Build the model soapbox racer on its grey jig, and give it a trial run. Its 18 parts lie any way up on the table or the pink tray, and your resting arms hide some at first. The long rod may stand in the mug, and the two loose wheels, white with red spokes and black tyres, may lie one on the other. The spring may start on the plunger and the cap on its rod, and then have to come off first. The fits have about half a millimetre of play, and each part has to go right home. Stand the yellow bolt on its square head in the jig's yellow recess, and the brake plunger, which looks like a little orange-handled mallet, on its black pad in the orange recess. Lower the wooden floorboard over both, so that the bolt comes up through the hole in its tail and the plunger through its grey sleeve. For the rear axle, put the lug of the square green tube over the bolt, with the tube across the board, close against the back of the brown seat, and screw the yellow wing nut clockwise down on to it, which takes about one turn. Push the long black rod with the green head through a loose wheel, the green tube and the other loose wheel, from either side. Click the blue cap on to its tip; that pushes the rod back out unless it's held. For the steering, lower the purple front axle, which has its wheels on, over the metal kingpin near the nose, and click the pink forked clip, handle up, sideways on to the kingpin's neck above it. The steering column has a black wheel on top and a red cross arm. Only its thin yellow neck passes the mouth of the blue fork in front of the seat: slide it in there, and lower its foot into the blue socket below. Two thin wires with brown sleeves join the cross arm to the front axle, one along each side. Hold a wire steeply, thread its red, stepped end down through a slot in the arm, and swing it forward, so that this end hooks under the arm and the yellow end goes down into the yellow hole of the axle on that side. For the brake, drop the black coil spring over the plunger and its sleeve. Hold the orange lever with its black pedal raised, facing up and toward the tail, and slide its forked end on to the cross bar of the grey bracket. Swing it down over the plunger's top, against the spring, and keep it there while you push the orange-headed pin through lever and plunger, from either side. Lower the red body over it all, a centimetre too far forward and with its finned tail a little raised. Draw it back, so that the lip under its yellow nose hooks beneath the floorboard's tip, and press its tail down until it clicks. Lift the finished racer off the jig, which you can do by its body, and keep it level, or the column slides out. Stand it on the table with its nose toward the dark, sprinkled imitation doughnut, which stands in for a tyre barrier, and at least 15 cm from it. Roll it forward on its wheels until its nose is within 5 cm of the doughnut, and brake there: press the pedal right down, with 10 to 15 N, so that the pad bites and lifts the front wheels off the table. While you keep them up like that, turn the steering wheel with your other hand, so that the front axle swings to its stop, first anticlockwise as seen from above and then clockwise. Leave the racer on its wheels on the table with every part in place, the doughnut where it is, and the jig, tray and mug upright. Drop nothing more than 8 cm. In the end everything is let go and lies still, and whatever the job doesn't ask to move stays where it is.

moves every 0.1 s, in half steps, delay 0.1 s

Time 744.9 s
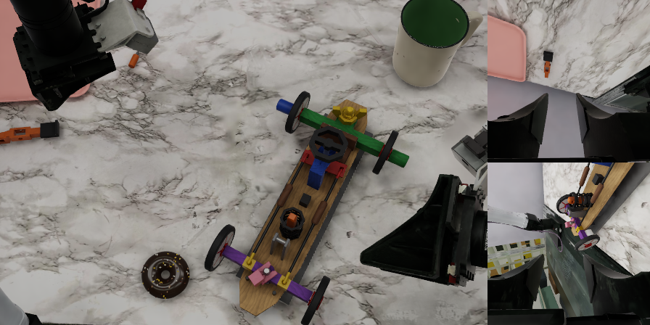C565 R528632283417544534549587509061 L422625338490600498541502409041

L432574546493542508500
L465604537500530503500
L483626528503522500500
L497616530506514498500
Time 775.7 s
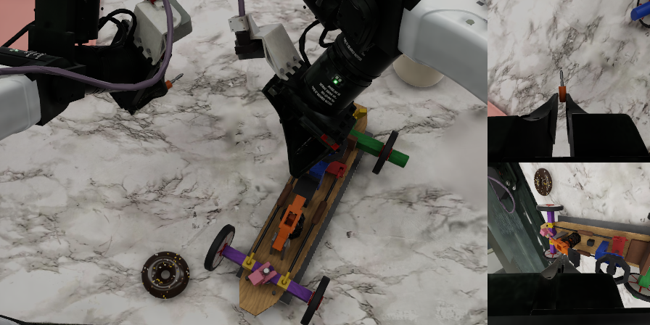C565 R508631309443580480540548578000 L458647347557568546558507418010

R510500483496492491500 L562484390518620504491
R506498485495494494500 L565478391520622503491
R505498486496494495500 L568472391519618498491
R503498488496494495500 L568480388514614499491
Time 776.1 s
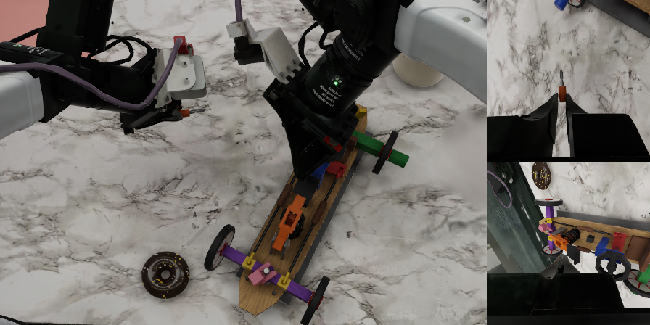C565 R509631308446581478539548579000 L464646339571569517507517402010

R503500490 L568490371507594500491
L569492363503578500491
L568488361498552497491
L564484366496532495491
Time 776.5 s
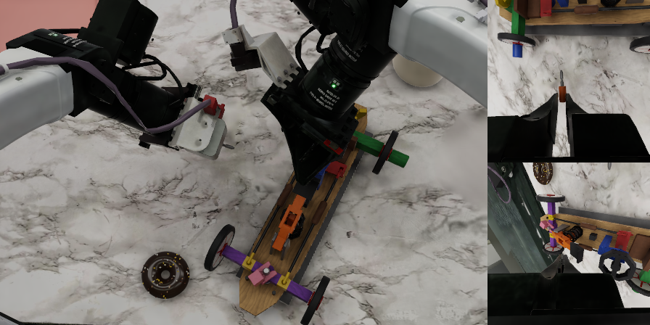C565 R509631307448582475538548579000 L476646328570570489463524410010

L554480382494514495491
L551476411495502494491
L543480445496496495491
L534488462494492499491
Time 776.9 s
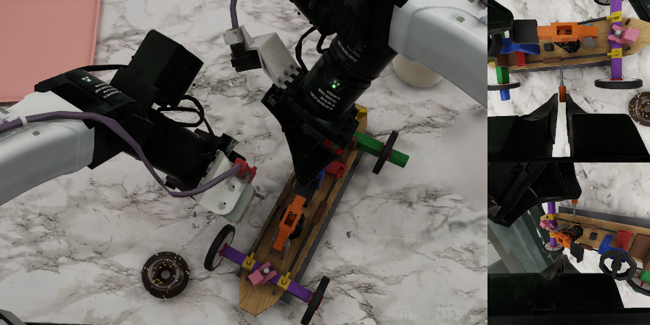C565 R509631306448582475538548579000 L486645313569569480451525416010

L522492473494492499491
L514490479496492501491
L504492485496492501491
L498490487496494501491
